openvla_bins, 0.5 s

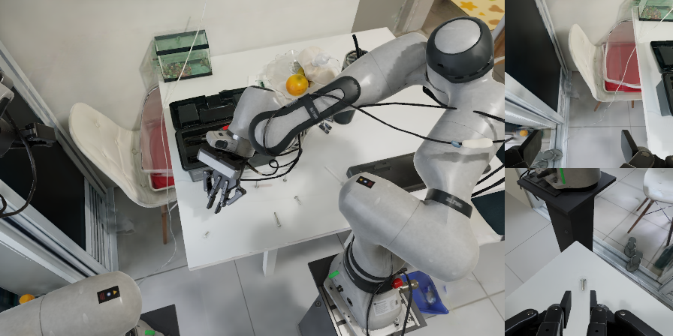R -107 109 942, -38 88 29, -83 -46 31, 25. L -453 -42 672, -13 8 99, 96 -22 15, 89. Camera 934, 0 -56 -83

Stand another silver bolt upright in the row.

125 145 139 128 126 124 70 128 128 128 128 128 128 254
